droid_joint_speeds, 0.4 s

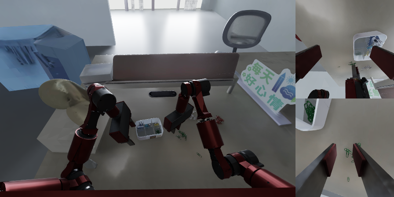R joints 141 -101 -100 -68 3 120 -22, 517 -153 55, 0 2 -100, 61 -79 -2, 30. L joints -110 -116 128 -108 -10 125 -141, 448 72 127, 0 -34 -94, 100 1 0, 92. Torso joints 554. Base. Head 0 45. Camera 92 -5 717, 71 0 -71, -1 -100 -1

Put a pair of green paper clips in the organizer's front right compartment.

[-0.24, 0.18, 0.15, -0.29, -0.12, 0.05, -0.17, 0.68, 0.00, 0.00, 0.00, 0.00, 0.00, 0.00, 0.00, 0.01, 0.000, 0.000, 0.000, -0.009, 0.00, 0.00]
